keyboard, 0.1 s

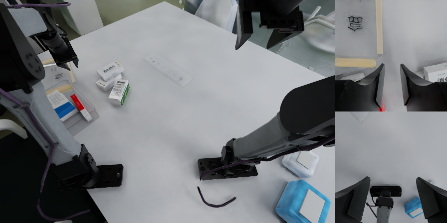R 246 234 372, -2 89 46, 100 0 5, 87. L -419 455 517, -27 87 42, 85 1 52, 29. Camera 552, 2 85 53, 100 -3 0

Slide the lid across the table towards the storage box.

L> a5 f5 w13 i1 e1
